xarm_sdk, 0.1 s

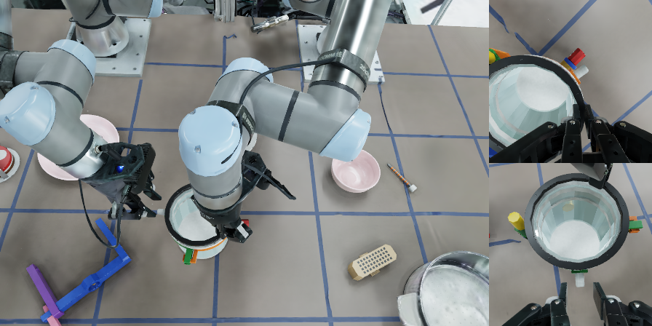R 588 -136 127, 7 41 -91, 98 -17 -1, 34. L 646 9 140, 4 4 -100, 67 74 6, 9. Camera 876 14 801, -50 5 -86, 1 100 5
right.set_servo_cartesian([588.2, -135.8, 127.3, -179.6, -24.8, 79.8])
right.set_gripper_position(329)
left.set_servo_cartesian([646.0, 8.9, 140.1, 176.6, 0.1, 137.7])
left.set_gripper_position(89)

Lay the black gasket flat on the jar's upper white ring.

right.set_servo_cartesian([588.1, -135.8, 127.2, -179.6, -24.8, 79.8])
right.set_gripper_position(326)
left.set_servo_cartesian([646.8, 9.9, 136.3, 176.5, 0.0, 137.7])
left.set_gripper_position(4)
